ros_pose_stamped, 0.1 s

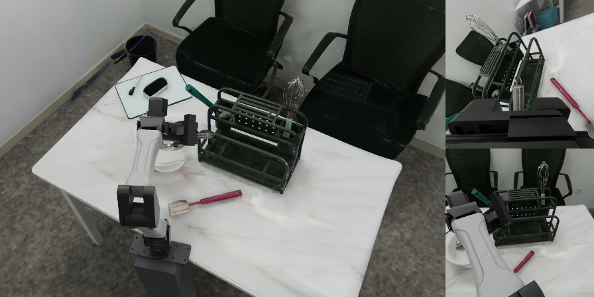R 317 -56 233, 44 -72 -53, -84 -13 -52, 16. Camera -473 -314 1302, 58 12 -81, 21 -98 0
pose: {position: {x: 0.3170, y: -0.0563, z: 0.2326}, orientation: {x: 0.584, y: -0.652, z: 0.476, w: 0.085}}
gripper: {position: 0.0160}

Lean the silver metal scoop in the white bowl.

pose: {position: {x: 0.3306, y: -0.0388, z: 0.2036}, orientation: {x: 0.580, y: -0.584, z: 0.555, w: 0.123}}
gripper: {position: 0.0000}
